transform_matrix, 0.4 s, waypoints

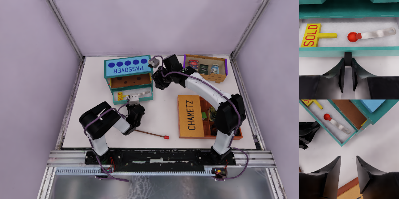R 375 4 185, 40 58 -71, 82 -57 0, 34. L 326 156 38, 94 15 -29, 16 -99 0, 14. Camera -159 29 954, 49 3 -87, 1 -100 -2
right matrix: 0.403 0.825 0.396 0.375 0.583 -0.565 0.584 0.004 0.705 -0.005 -0.709 0.185; gripper: 0.034
left matrix: 0.287 0.158 0.945 0.326 0.043 -0.987 0.152 0.156 0.957 -0.002 -0.290 0.038; gripper: 0.014

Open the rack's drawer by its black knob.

right matrix: 0.403 0.825 0.396 0.375 0.582 -0.565 0.584 0.004 0.706 -0.005 -0.708 0.185
left matrix: 0.294 0.152 0.944 0.305 0.047 -0.988 0.144 0.153 0.955 0.002 -0.298 0.036; gripper: 0.000
